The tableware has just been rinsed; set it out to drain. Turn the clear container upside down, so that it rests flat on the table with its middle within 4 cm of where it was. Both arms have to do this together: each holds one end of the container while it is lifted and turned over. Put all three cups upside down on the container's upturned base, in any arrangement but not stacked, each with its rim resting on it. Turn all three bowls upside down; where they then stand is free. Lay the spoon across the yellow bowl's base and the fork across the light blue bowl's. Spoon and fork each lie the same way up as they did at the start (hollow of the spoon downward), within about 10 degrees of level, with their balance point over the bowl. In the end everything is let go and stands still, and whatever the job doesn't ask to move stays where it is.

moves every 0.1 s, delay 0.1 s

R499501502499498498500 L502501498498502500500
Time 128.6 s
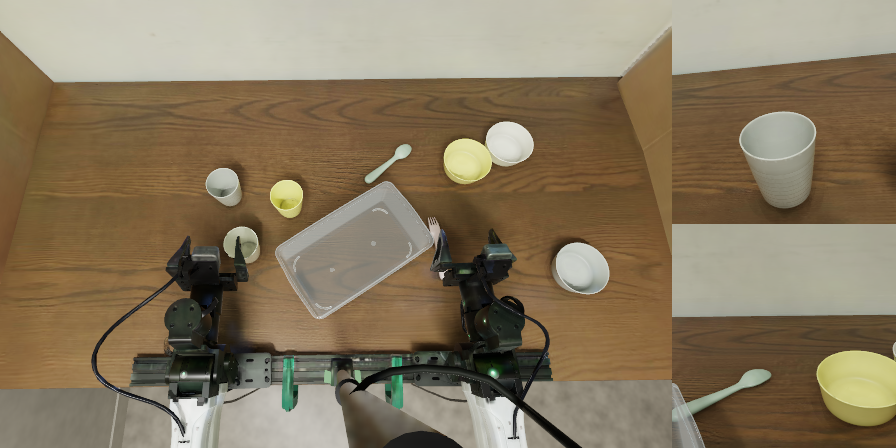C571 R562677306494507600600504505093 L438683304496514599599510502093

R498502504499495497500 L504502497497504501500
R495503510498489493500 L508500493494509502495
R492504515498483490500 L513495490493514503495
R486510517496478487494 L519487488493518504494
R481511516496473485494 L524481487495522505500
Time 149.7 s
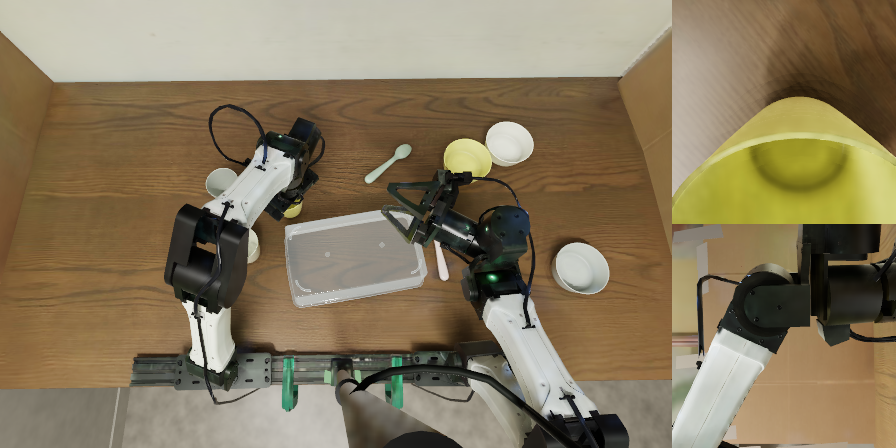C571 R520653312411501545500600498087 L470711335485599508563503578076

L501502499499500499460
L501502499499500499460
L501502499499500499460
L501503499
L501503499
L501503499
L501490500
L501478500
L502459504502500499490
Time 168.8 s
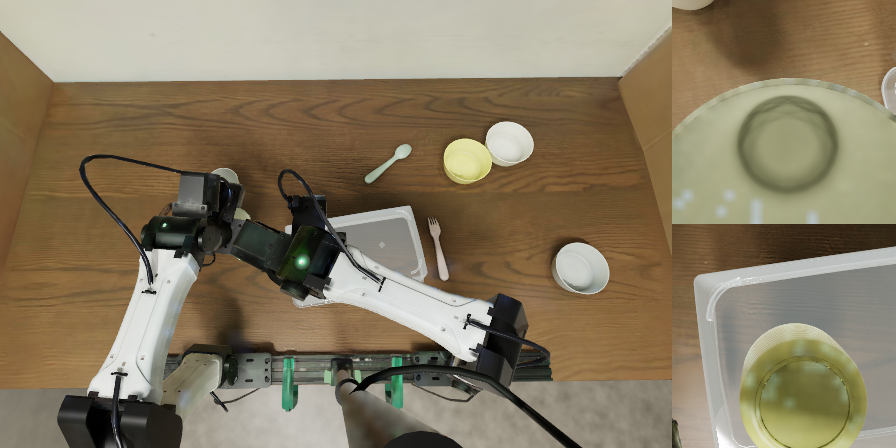C571 R488674297499590543600500502078 L448688308507594534599498484075

R518485503500499523500 L519484511503493480490
R519484502500499524500 L522483511502492477490
R517488500499498524500 L525481511502493474490
R515492499498497523500 L526481511502493473490
R515493498498496523500 L527481509502494472490
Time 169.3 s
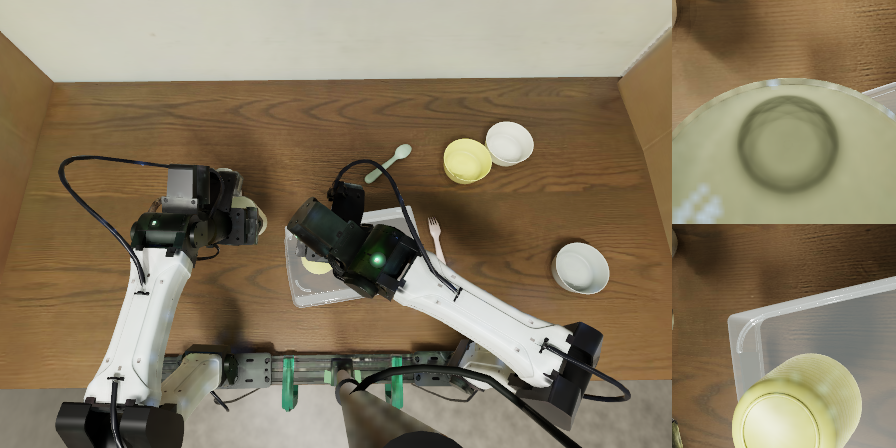C571 R496668302471584546594534498078 L454681313527588540596475490075

R513492498498496524500 L528481508501495472490
R512492497498495524505 L529480506501496472490
R511492497498495525505 L530479505500497472490
R510492496498494525500 L529479503499498471490
R510491495498494526500 L529480500498498471490
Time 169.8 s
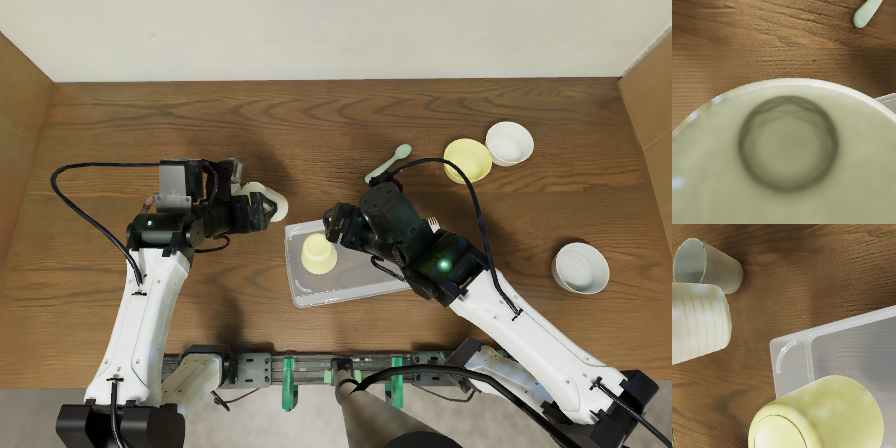C571 R504664307446570548578562497082 L464674317550573545585448491075

R509491494498493526500 L529482498497499471490
R508491493498493526500 L529486494495499471490
R507491493498493527500 L530491491492501471490
R507490492497493528500 L530492490491502471490
R507490492496493528500 L531492488490503471490
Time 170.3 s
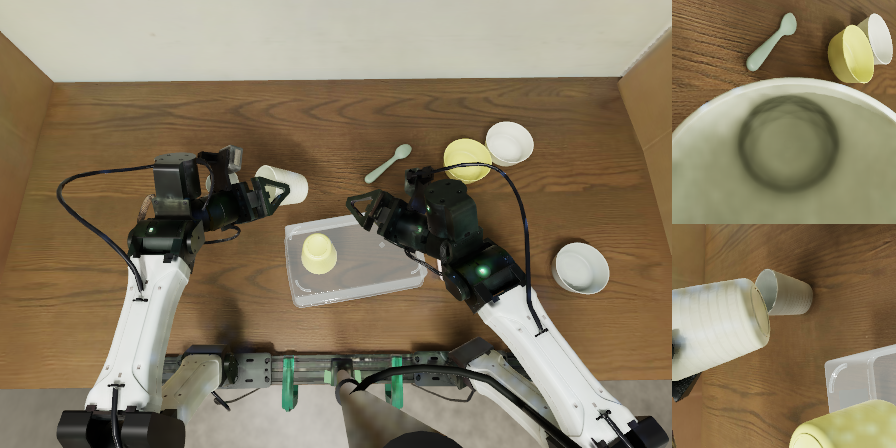C571 R511660311427546550553585500082 L473664321570550551564424487075

R507490491496493528500 L532493485488504471490
R508491490496493528505 L532494483486505471490
R509492490494493528505 L531495482485505471490
R508493490493493526500 L529497481482506472490
R506496489492493523500 L526501480480506475490
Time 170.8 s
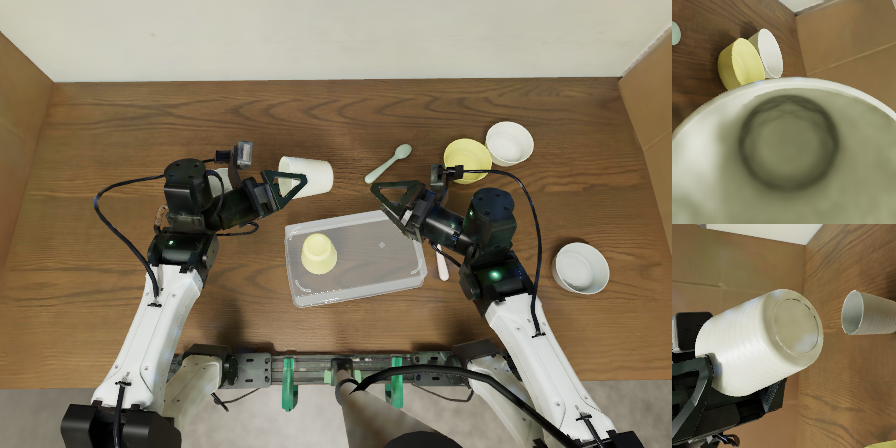C571 R518653314415515551520598506086 L485655320585522548534408481075

R503501489490493518500 L520506483480506480490
R501506490489494513500 L517509484480505484490
R500507492491495509500 L514511487482505487490
R500506493493496507500 L513513488483504489490
R500506494495496505500 L511515490485504491490
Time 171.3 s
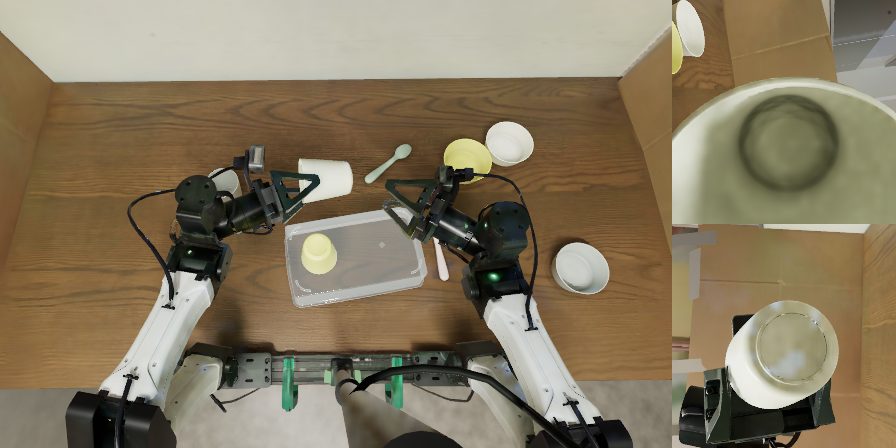C571 R520651314412502547504600502086 L492650317591506541513402488075

R500506494495497504500 L510517492485504492490
R499506494496497503500 L506519495487503495490
R498505494497498502500 L506519494487503495490
R498505495498498502500 L508518493488503495490
R499506495498498501500 L508517493488503495490
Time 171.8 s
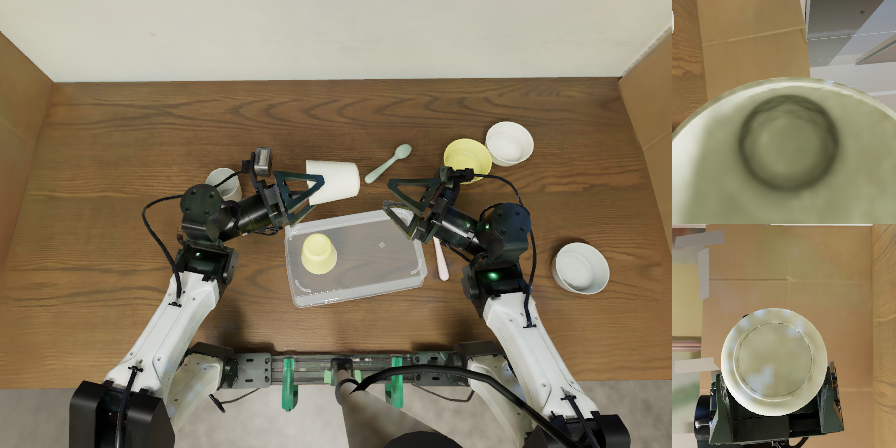C571 R520652313411501546501600499086 L494648315592500538504400492075

R499504495 L505519495488502497490
R499502497 L503520497490501498490
R500501498 L502520498491501499490
L502520498492501500490
L501520498492501500490
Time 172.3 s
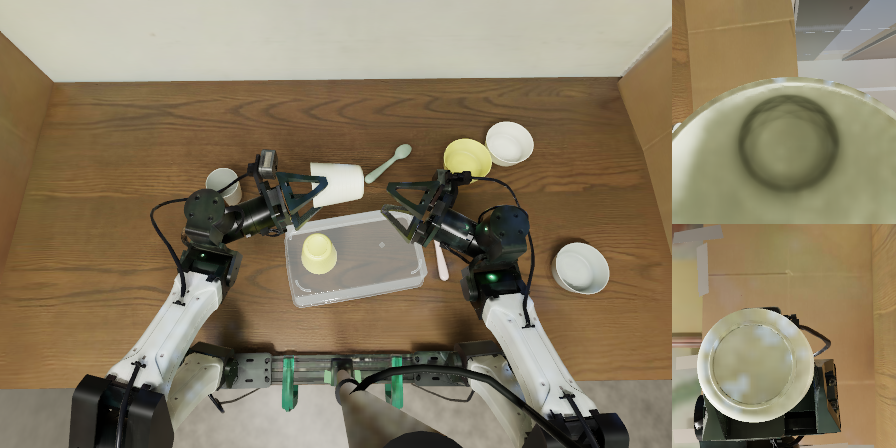C571 R520653312411501545500600497086 L496648314593499537500400496075

L501519497493501501490
L501515498494501500490
L501508499
L501504499
L500502499
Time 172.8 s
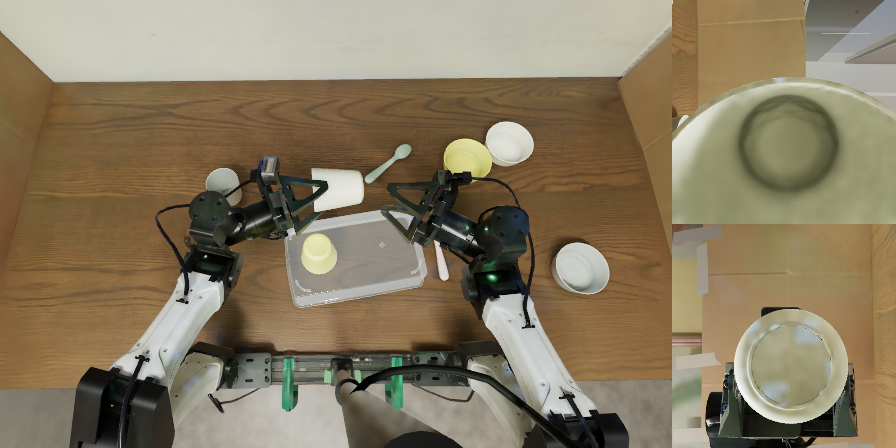C571 R520653312411501545500600498086 L496653314593501536500400503075

hold
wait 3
R493501503
R487502507
R476504511500501499500
R467503515
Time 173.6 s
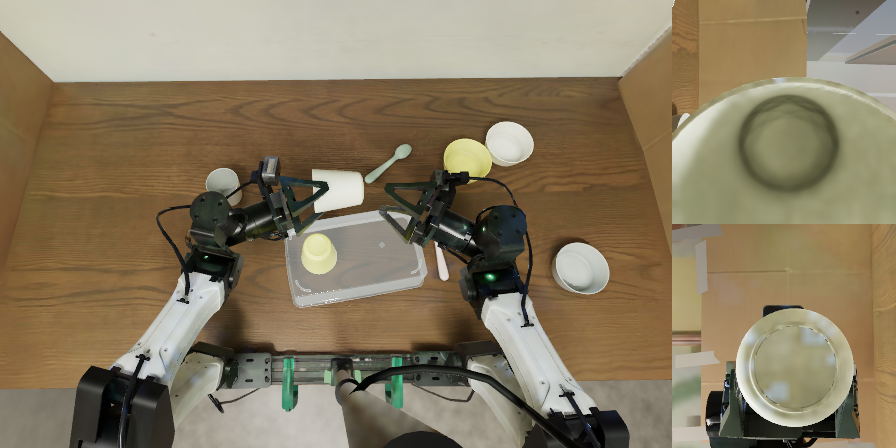C571 R517655312410502543500600496086 L496653314593501536500400503075

R465497514502504499500
R466491514504505499500
R473485513506505500500
R476487511506504500500 L501498499
R486488510505504500500 L501498499
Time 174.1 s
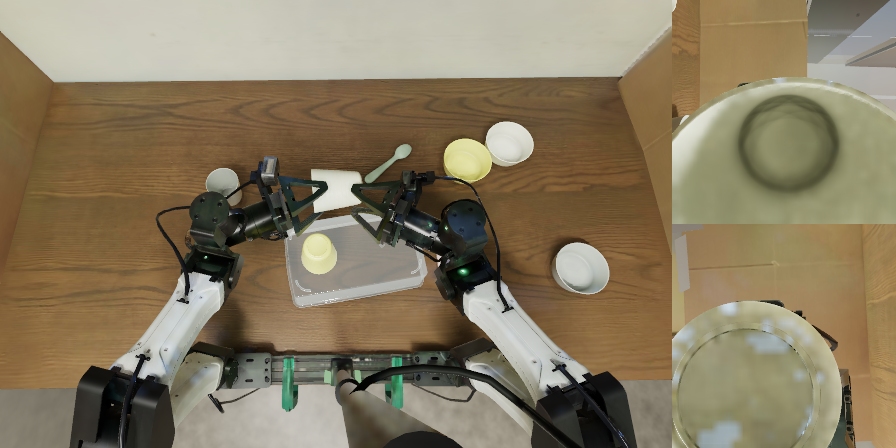C571 R504657314410504543502600494086 L496654314593501537500400503075

R491489509504503500500 L501497499
R494489508504502500460 L501497500
R494489507504502500460 L501497500
R494497505502502499460 L501496500
R494499505501502499460 L501496500
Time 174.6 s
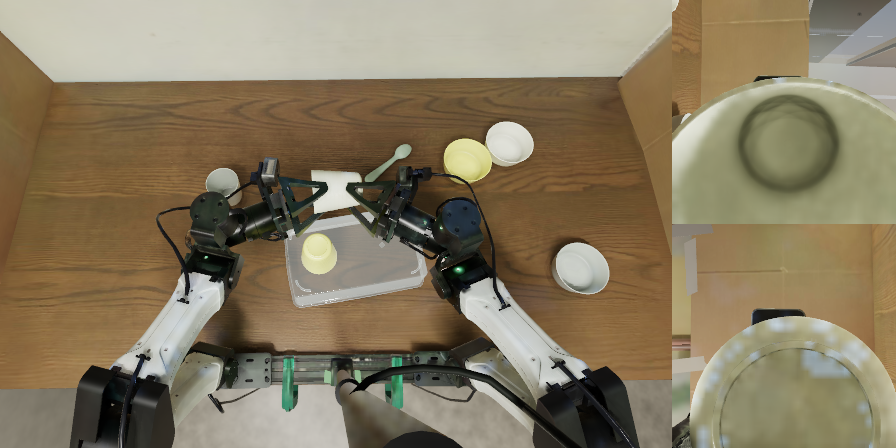C571 R503654315411502545501600497062 L496654314593502537500400504075

R494499505501501499460 L501496499
R494499504501501499460 L501496499
R494499504 L501496499
R494499504 L501496499
R494499504 L501496499502501500518
R495499504 L501496499502501500518
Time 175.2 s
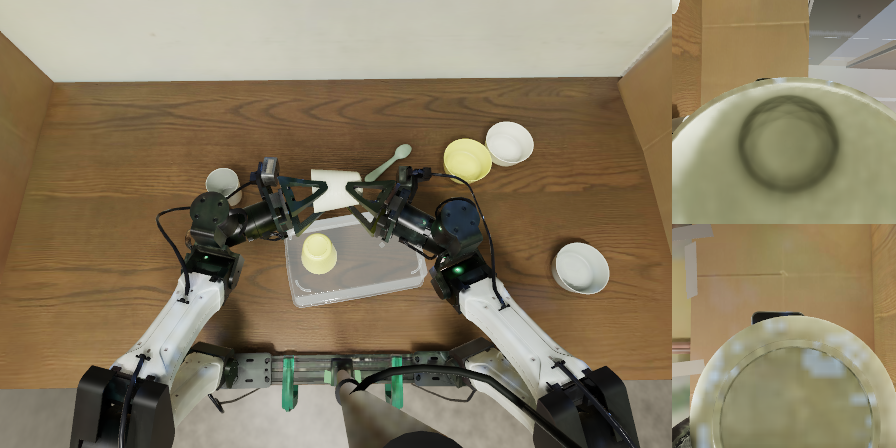C571 R503654315411502546501600497062 L495654314593502537500400504076

R495499504 L501496499502501500516
R498494503 L499498501
R499494502 L498498502
R499494500 L498499503
R499494500 L490500503500498502500
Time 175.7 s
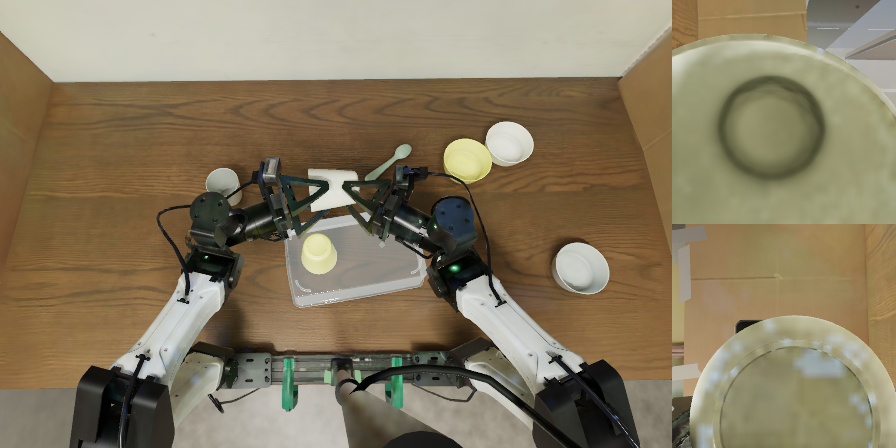C571 R502655316412504547503600497062 L496653313594501535500400502092

R500496499 L483501502500498504500
R503498499501499499490 L470502502501499508500
R507499498501498498490 L461501503503500510500
R507498498502498497490 L466500502506501509500
R511497496505497493490 L470503503508503513500
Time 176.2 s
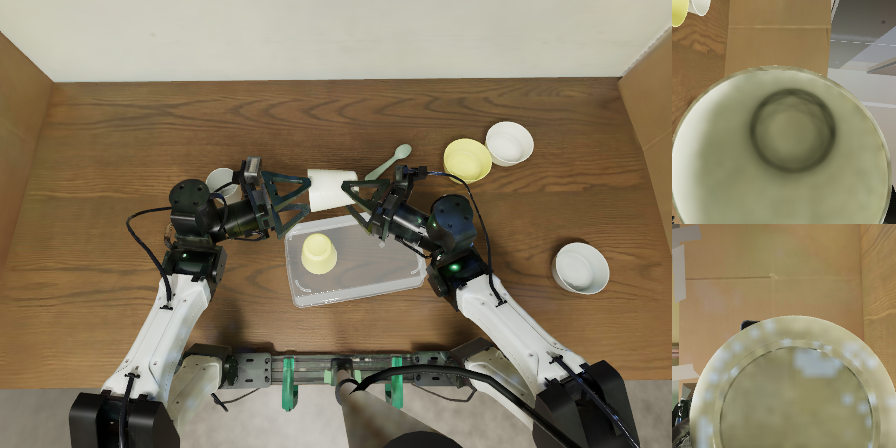C571 R502657316412507546505600496062 L485655315592512538509401509092

R515497495507496488490 L471511506507504518500
R515496494511494484490 L469514513512504522500
R512495493514492481490 L470519520516505525500
R509496492516491480490 L470524523516505526500
R508497493517491479490 L469527525515504528500
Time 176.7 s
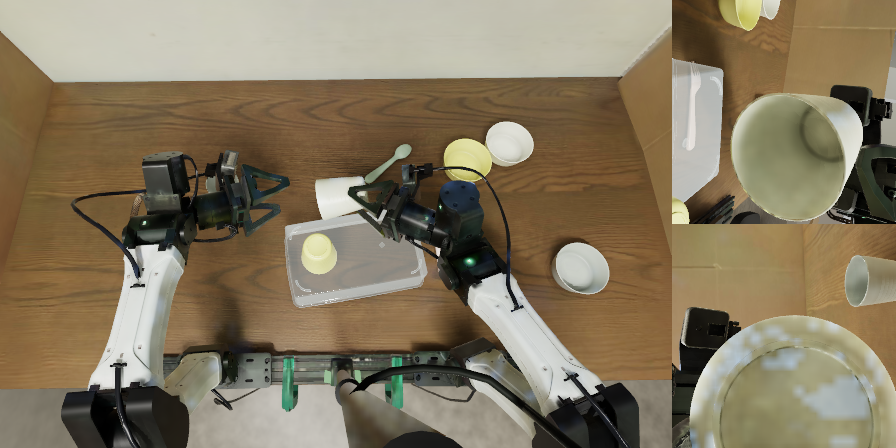C571 R507661314413528541529596496062 L474659317588535533533406513092

R508497494517491479490 L467530525512503529500
R508498496517492479490 L466533524508502530500
R508500498517493478490 L464535523505501530500
R508503499516493477490 L463537522503500529500
R507505499515493477490 L462537521501500529500
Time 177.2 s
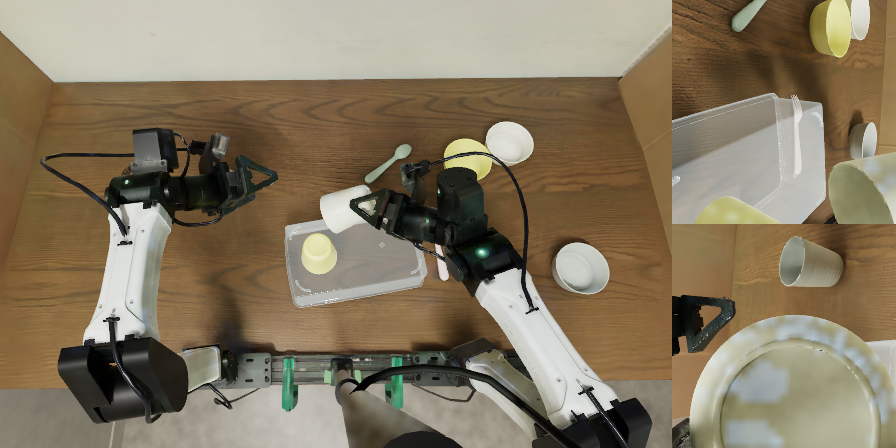C571 R510663311420548536555583511062 L464667325573559535563422501092

R506508499513493477490 L462538519499499529500
R506510499512493476490 L461537518498499529500
R506511499511494476490 L460537517497498529500
R507511500511494476490 L460537517496498529500
R508511500510495476490 L460538516496498529500
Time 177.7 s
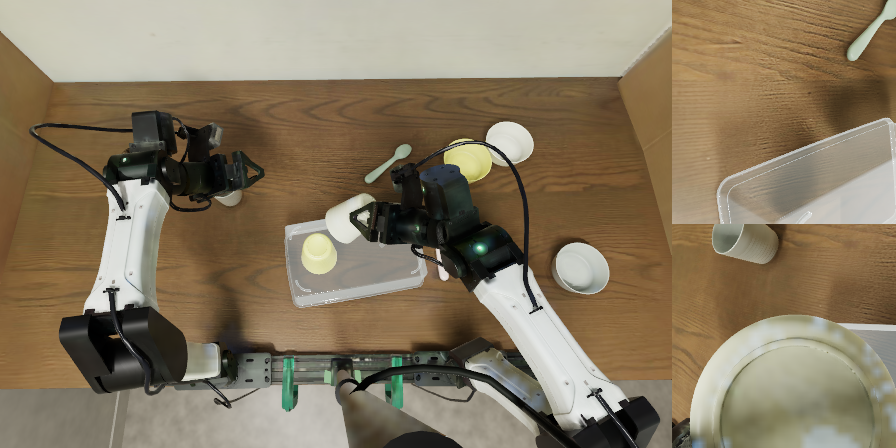C571 R511667308434567535575560527062 L452676333549579536585447500092

R507512500509495476490 L461538516496498529500
R507512500509495476490 L461537516496498529500
R507513499508495476490 L462536516496498529500
R507513499508495477490 L463534514496498528500
R506509501506497483490 L471528509495498521500
